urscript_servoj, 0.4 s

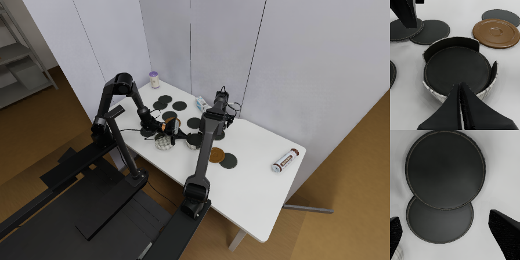R joints 17 136 -115 -2 68 -16, 462 -140 53, 2 2 -100, 58 -82 0, 99. L joints -46 119 -36 8 -51 1, 279 -31 48, 49 -71 -50, -82 -57 0, 0. Camera -265 -489 890, 54 39 -74, 59 -81 0
servoj([0.2914, 2.3749, -2.0002, -0.0386, 1.1798, -0.2780]) # right
rq_move(2) # right
servoj([-0.7993, 2.0820, -0.6274, 0.1397, -0.8874, 0.0256]) # left
rq_move(255) # left

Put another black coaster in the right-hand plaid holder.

servoj([0.2678, 2.4369, -2.0185, 0.0023, 1.1473, -0.3092]) # right
rq_move(0) # right
